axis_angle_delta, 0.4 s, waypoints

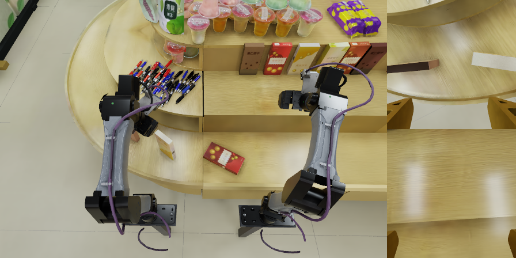R 355 -324 272, 65 -3 -76, -5 -100 -1, 93. L 264 234 264, 39 1 -92, -51 -83 -23, 61. Camera -162 34 944, 51 3 -86, 1 -100 -2

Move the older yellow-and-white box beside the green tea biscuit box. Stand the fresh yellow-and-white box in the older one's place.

right position: 10.7 -3.8 0.3; rotation: -0.01 -1.00 0.05 23.6
left position: -0.7 -1.8 -1.3; rotation: 0.50 0.02 -0.87 34.8; gripper: 6.1
